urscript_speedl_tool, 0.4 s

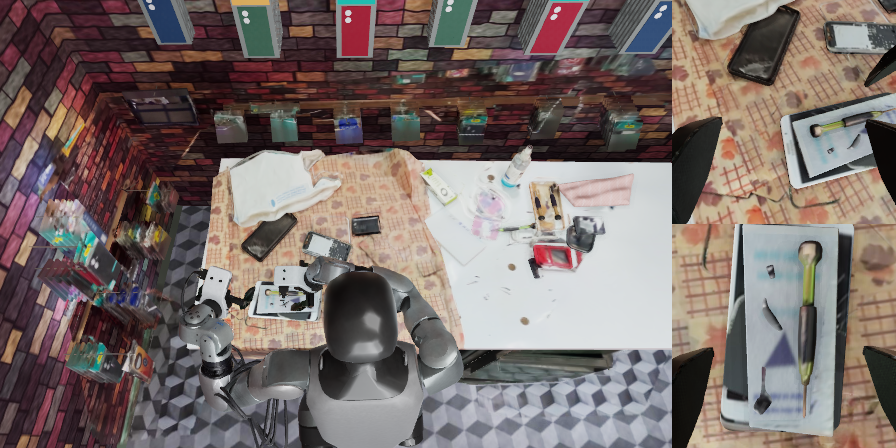R -124 990 357, -51 86 -1, 1 1 100, 81. L -251 892 343, 27 60 76, 94 1 -34, 82. Camera 1065, -1 87 49, 100 2 0

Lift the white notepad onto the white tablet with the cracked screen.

speedl(in_tool([-0.001, 0.001, -0.001, 0.00, 0.00, 0.00]), a=5) # right
rq_move(0) # right
speedl(in_tool([0.000, 0.000, 0.000, 0.00, 0.00, 0.00]), a=5) # left
rq_move(0) # left
